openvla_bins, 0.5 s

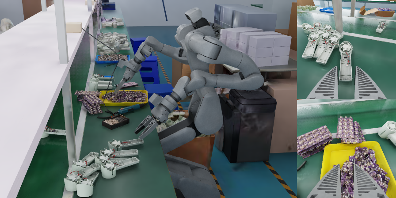R -212 -57 2312, -57 77 29, 4 -32 95, 37. L -44 172 1724, -70 72 -4, -39 -33 86, 52. Base. Camera 822, 0 -94 -34

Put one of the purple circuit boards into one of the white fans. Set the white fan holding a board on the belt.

102 129 149 131 150 119 81 128 129 129 127 128 128 111 128 128 128
